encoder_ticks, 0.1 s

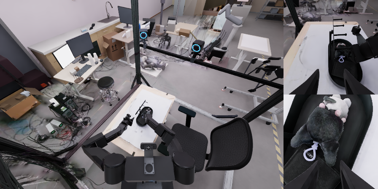R joints -48 -1 59 -49 -60 -45 42, 595 -12 50, 47 8 -88, -10 -98 -14, 34. L joints 42 -47 -70 104 60 24 -11, 506 155 210, 82 -46 -34, -49 -87 0, 40. Camera -102 25 1276, 66 2 -75, 0 -100 -2
1500,2041,2720,1491,1365,1539,2531,34,2531,1512,1251,3230,2727,2319,1928,40

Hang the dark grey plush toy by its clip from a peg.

1502,2045,2729,1484,1373,1539,2530,36,2531,1512,1251,3230,2727,2319,1928,39
